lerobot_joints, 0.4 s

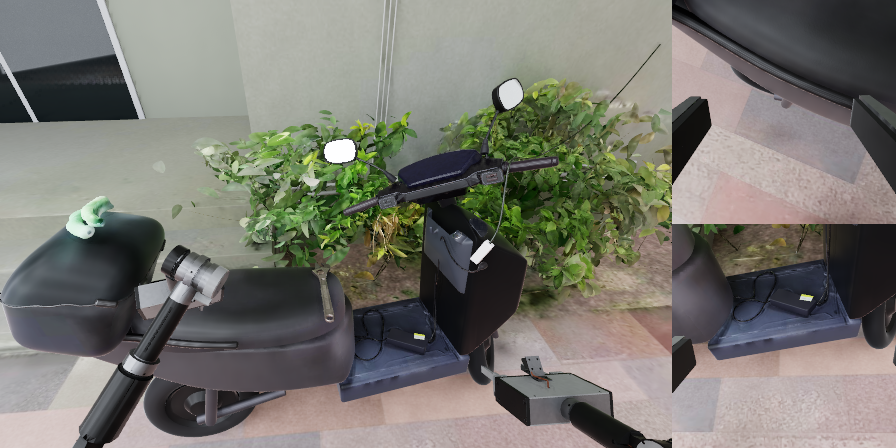R joints 82 -83 -78 -123 22 67 -10, 506 -357 875, 77 11 -63, 9 -99 -7, 82. L joints -111 -96 121 -105 25 116 -44, 631 353 916, 37 33 -87, 45 -88 -14, 57. Torso joints 552. Base. Camera 140 1 1517, 81 0 -58, 0 -100 0
{"right_j1.pos": 82.4, "right_j2.pos": -82.8, "right_j3.pos": -77.9, "right_j4.pos": -122.7, "right_j5.pos": 22.3, "right_j6.pos": 67.0, "right_j7.pos": -9.8, "right_grip.pos": 100, "left_j1.pos": -111.3, "left_j2.pos": -96.4, "left_j3.pos": 121.5, "left_j4.pos": -105.3, "left_j5.pos": 25.1, "left_j6.pos": 115.6, "left_j7.pos": -43.9, "left_grip.pos": 70, "t1.pos": 552.5, "forward.pos": 0.0, "left.pos": 0.0, "turn_left.pos": 0.0}

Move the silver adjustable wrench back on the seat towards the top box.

{"right_j1.pos": 82.4, "right_j2.pos": -82.8, "right_j3.pos": -77.9, "right_j4.pos": -122.7, "right_j5.pos": 22.3, "right_j6.pos": 67.0, "right_j7.pos": -9.8, "right_grip.pos": 100, "left_j1.pos": -111.3, "left_j2.pos": -96.4, "left_j3.pos": 121.5, "left_j4.pos": -105.3, "left_j5.pos": 25.1, "left_j6.pos": 115.6, "left_j7.pos": -43.9, "left_grip.pos": 68, "t1.pos": 552.5, "forward.pos": 17.5, "left.pos": -9.8, "turn_left.pos": -1.2}
